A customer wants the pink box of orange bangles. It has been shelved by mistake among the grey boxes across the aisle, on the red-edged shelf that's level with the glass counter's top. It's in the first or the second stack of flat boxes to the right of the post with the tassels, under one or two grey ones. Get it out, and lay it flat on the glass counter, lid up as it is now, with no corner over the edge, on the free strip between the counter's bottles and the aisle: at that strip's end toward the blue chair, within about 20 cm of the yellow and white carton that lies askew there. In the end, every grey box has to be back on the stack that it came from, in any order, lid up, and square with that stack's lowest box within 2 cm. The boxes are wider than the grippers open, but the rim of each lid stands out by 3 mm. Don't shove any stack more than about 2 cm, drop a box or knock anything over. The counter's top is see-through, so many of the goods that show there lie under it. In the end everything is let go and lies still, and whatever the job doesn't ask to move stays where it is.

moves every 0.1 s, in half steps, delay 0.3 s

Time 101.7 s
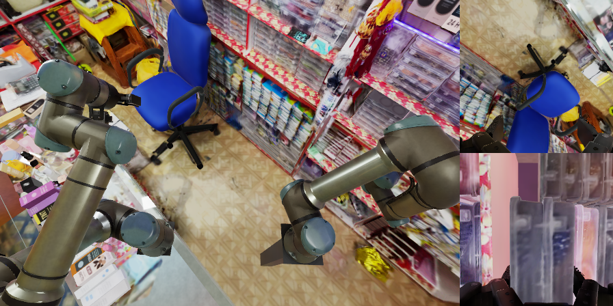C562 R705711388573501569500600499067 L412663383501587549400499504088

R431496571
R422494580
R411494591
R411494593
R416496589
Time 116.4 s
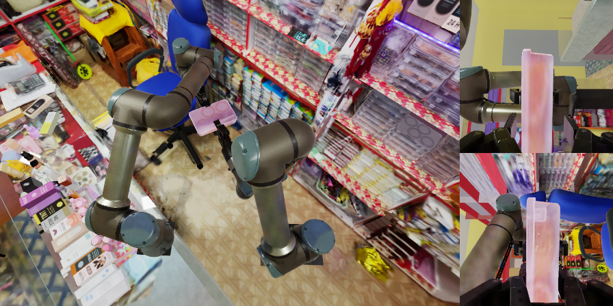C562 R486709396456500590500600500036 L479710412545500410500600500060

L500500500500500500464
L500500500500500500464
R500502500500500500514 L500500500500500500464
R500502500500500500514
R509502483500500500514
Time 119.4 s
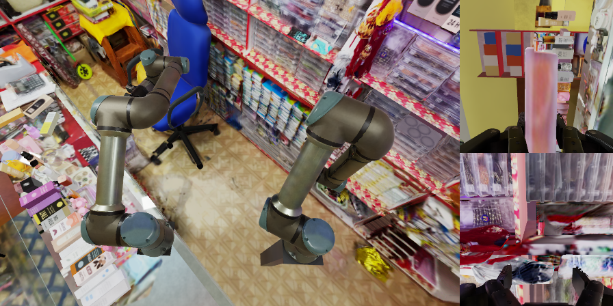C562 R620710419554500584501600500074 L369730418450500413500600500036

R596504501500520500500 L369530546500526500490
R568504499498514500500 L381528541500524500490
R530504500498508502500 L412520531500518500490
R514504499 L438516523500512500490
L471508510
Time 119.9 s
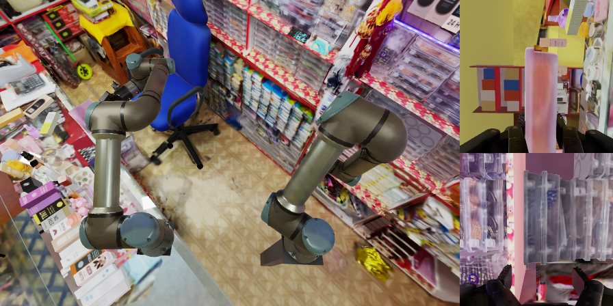C562 R649710419571499570501600500074 L338736429432500426500600500036

L488506505
L498502500
hold
hold
hold
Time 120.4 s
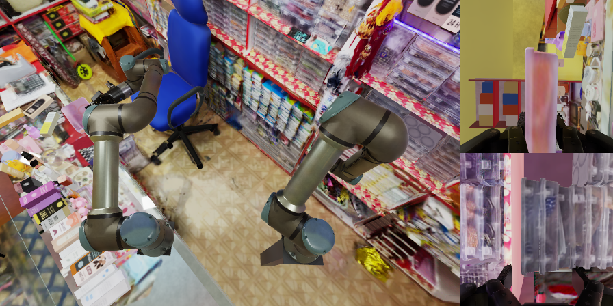C562 R652710419573500568500600499074 L327739432427500431500600500036

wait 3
L496516498
L492534495
L485564489
L481582485
L481588485
L481582487
L489560493
L496542496
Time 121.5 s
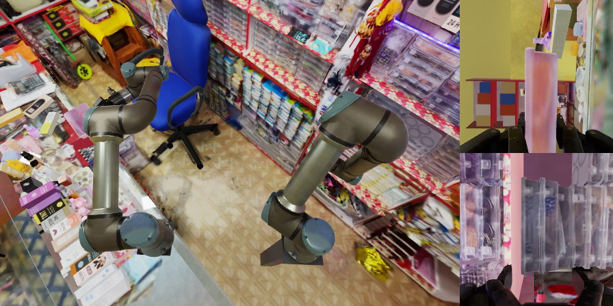C562 R652710419573501568500600499074 L325750431427500431500600500036

L500518500
L500508500
hold
hold
L502500500500500500514
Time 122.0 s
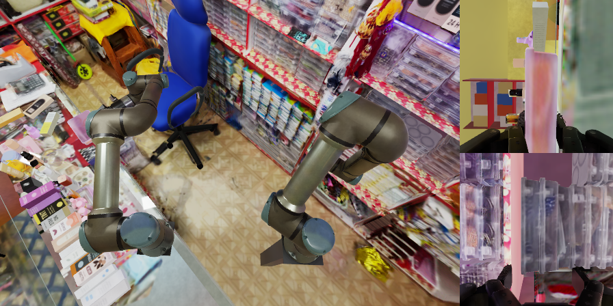C562 R652710419573501568500600499074 L323761429427500431500600500036

L502500500500500500514
L513500513500500500514
L526500524500500500511
L535500533
L534502529
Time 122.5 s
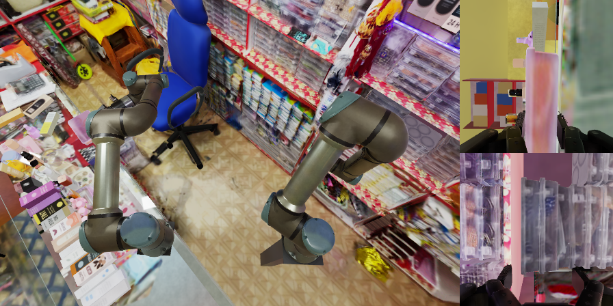C562 R652710419573501568500600499074 L323761429427500431500600500045

L521498518500500500460
L511496507500500500460
L500492500500500500460
L500490500500500500466
L494492494500500500481
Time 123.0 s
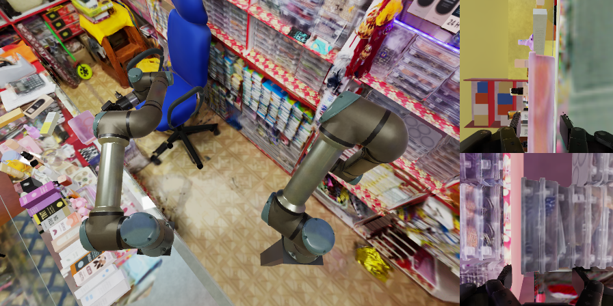C562 R652710419573501568500600499074 L329761435427500431500600500042

L487496489500500500490
L476498478
L470496474
L466496469
L466498469
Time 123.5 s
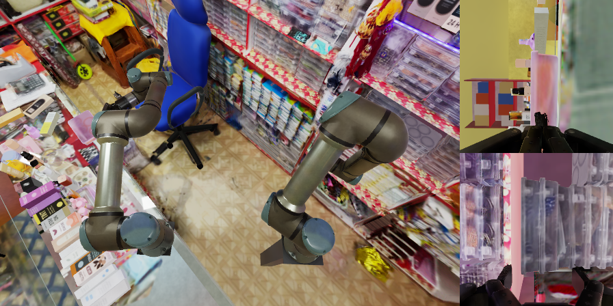C562 R652710419573501568500600499074 L327760433427500431500600500000

L465498467
L463498467
L468496472
L472498476
L485498487
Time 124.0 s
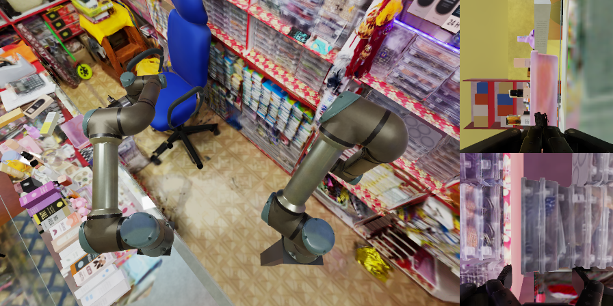C562 R652710419573501568500600499074 L320760426427500431500600500000

L494498494
hold
hold
hold
hold
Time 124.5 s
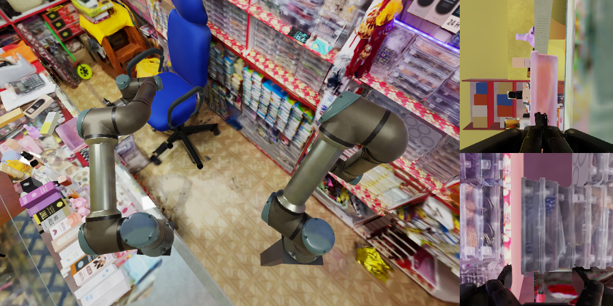C562 R652710419573501568500600499074 L315760422427500431500600500000

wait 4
R516500499 L511496509
R534500495 L521492518
R566500491 L538474525
R585502487 L546460523
R590502497 L549442516
R581502510 L547434514
R560502524 L537446509
R546504527 L529462506
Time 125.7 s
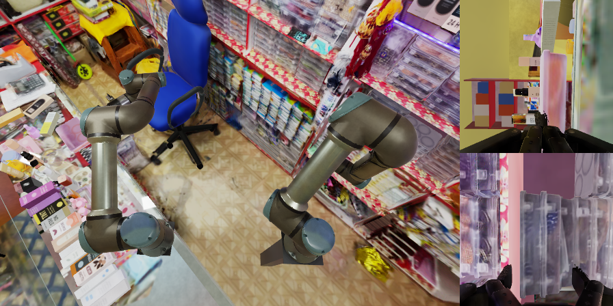C562 R664710417573500568500600499074 L322754426427500431500600500000

R534504527 L514482503
R532502528 L506492502
R530502526
R526502524
R515500513500500500460
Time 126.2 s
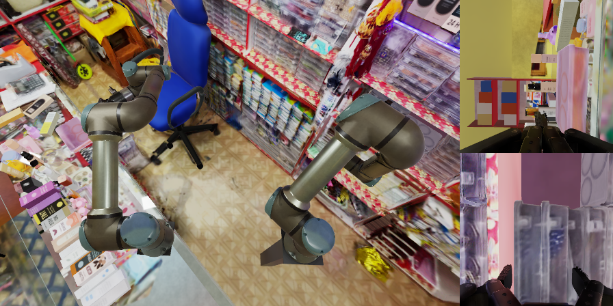C562 R676710423573500568501600499074 L329744428427500431500600500000

R506498506500500500460
R502500500500500500460
R502500500500500500460
R502498500500500500460
R502498500500500500460
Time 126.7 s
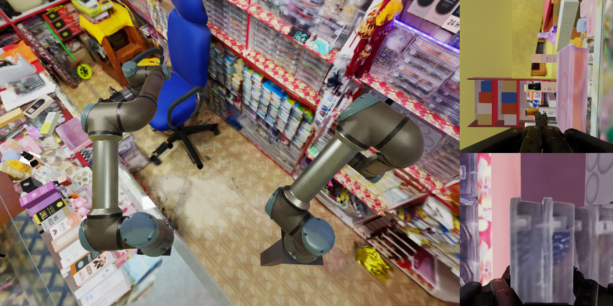C562 R680710426573500568501600499067 L329744428427500431500600500000

R496496496
R491494491
R478496478
R468496468
R469496464
R477496468
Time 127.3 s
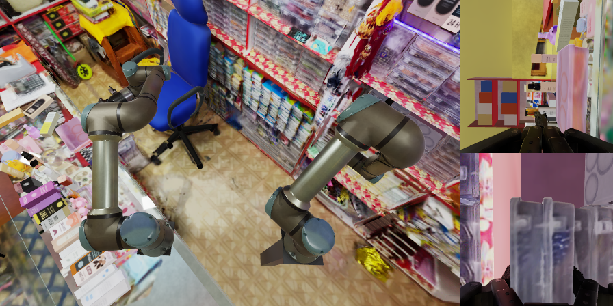C562 R678710425573501568500600499067 L329744428427500431500600500000

R511492459
R536490449
R567488429
R574488418
R585490405
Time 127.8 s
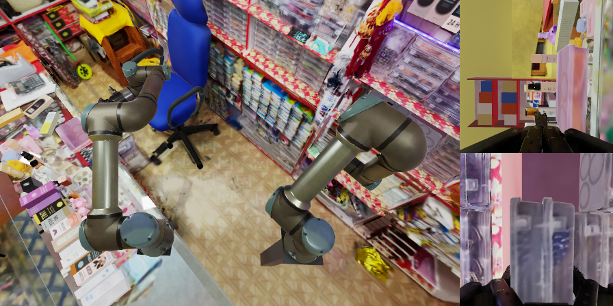C562 R677709416573501568500600499067 L329744428427500431500600500000

R587494403
R583496409
R576496418
R554496440
R541496457
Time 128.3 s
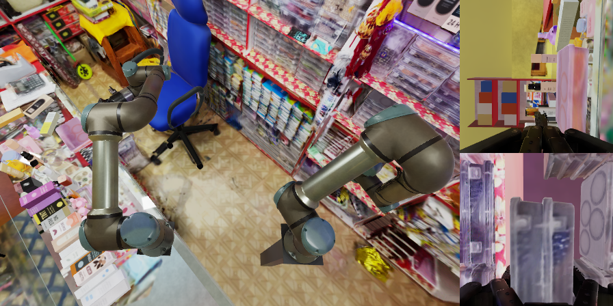C562 R694708398573501568500600499067 L329744428427500431500600500000

R519506481
R509514491
R507532508
R515540515
R526552526
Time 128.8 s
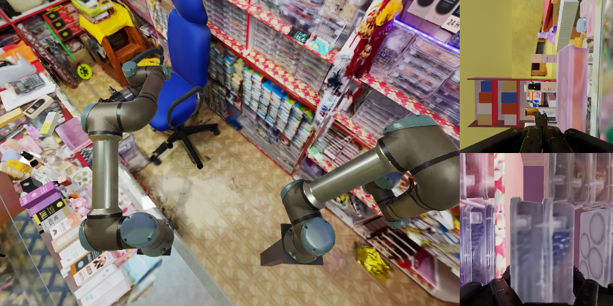C562 R704709387573501568500600499067 L329744428427500431500600500000

R532556532
R530556530
R526552524
R511538513
R504528506
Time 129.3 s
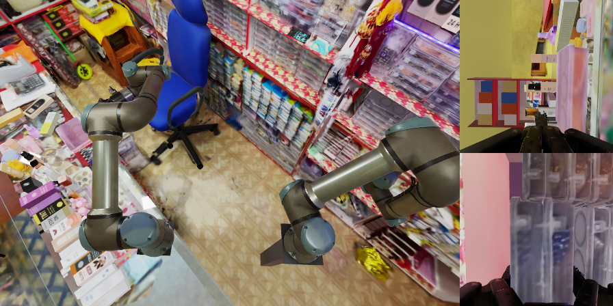C562 R709719391573501568500600499067 L329744428427500431500600500000

R498512500
R500506500
hold
hold
hold
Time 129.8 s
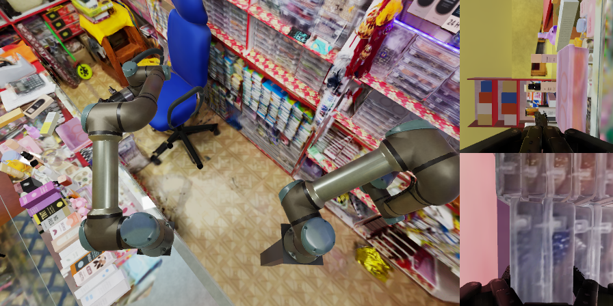C562 R711726394573500568501600499067 L329744428427500431500600500000

hold
R500502500500500500514
R500502500500500500511
R489502491500500500511
R481502483500500500508
R470500472
R470496470
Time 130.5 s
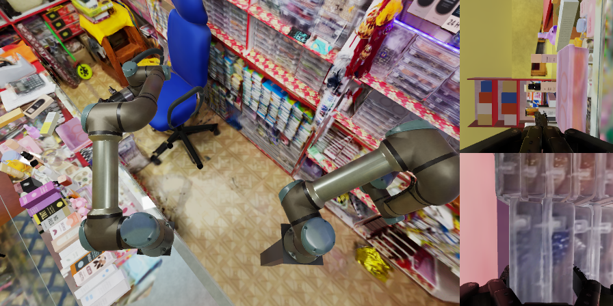C562 R711726394573500568501600499074 L329744428427500431500600500000

R470494470
R474494476
R485488485500500500460
R494482494500500500460
R500478500500500500460
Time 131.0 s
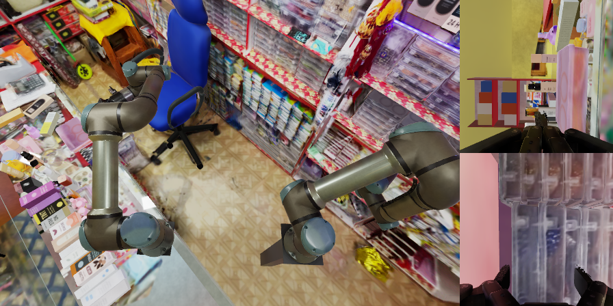C562 R704727388573500568500600499078 L329744428427500431500600500000

R500480500500500498463
R506486506500500498478
R511492509500500498486
R519494519
R522496522
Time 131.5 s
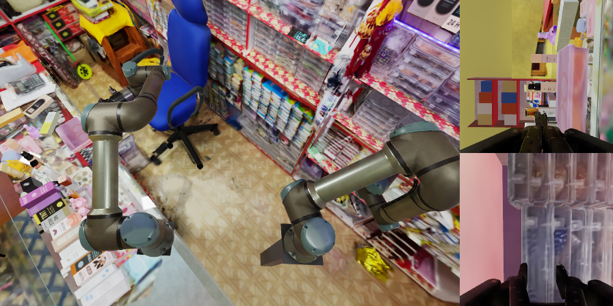C562 R704724387573501568500600499032 L329744428427500431500600500000

R526498526
R528500526
R524500524
R520500521
R511500511
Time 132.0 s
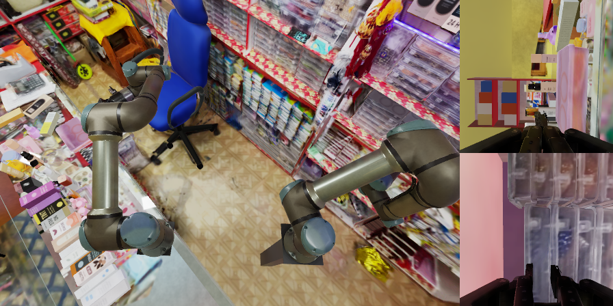C562 R709723391573500568501600499024 L329744428427500431500600500000

R504500506
hold
hold
hold
R489498491
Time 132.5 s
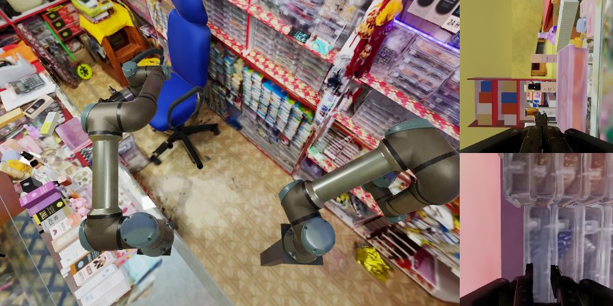C562 R712723394573500568501600499024 L329744428427500431500600500000

R479498482
R459498459
R446496446
R437496439
R437496441
R452496453
R465496467
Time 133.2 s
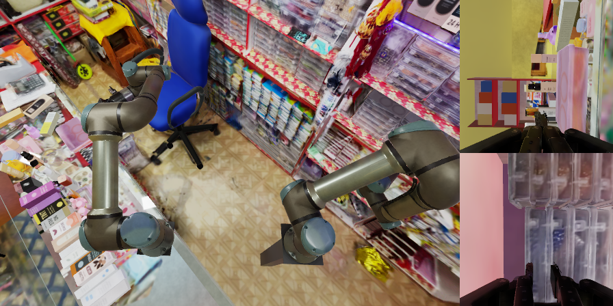C562 R704724387573500568501600499024 L329744428427500431500600500000

R485496485
R493496492
R500496500
R500496500
hold
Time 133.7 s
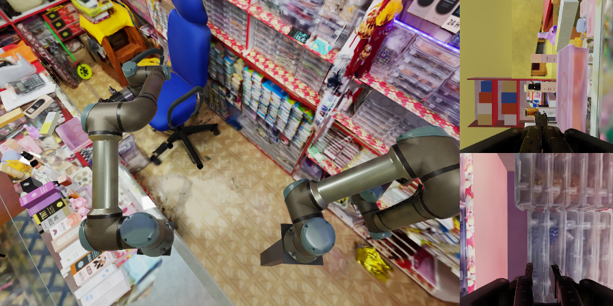C562 R695723379573500568501600499024 L329744428427500431500600500000

hold
hold
hold
hold
hold
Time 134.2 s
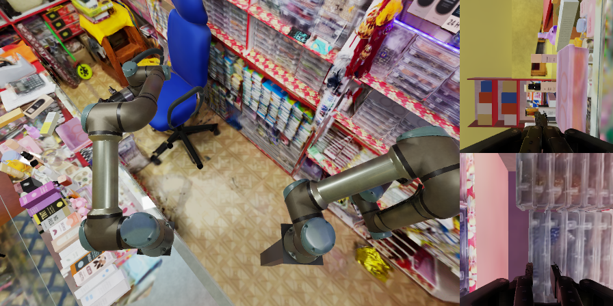C562 R696723379573500568501600499024 L329744428427500431500600500000

hold
hold
hold
hold
hold
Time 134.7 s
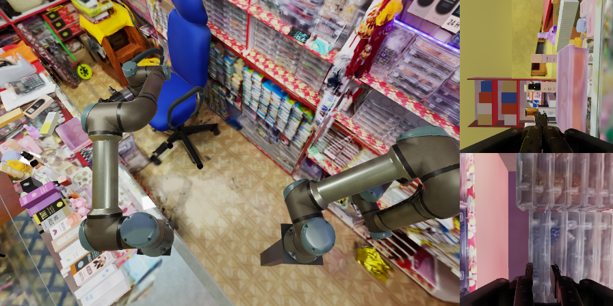C562 R696723379573500568501600499024 L329744428427500431500600500000

hold
hold
hold
hold
hold
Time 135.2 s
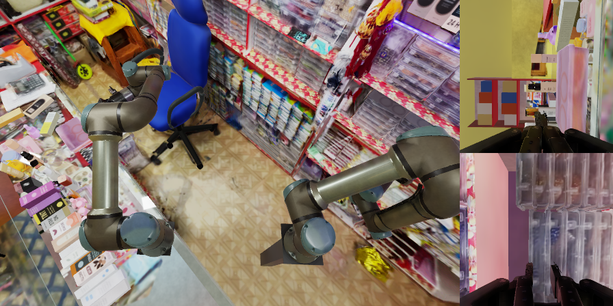C562 R696723379573500568501600499024 L329744428427500431500600500000

done
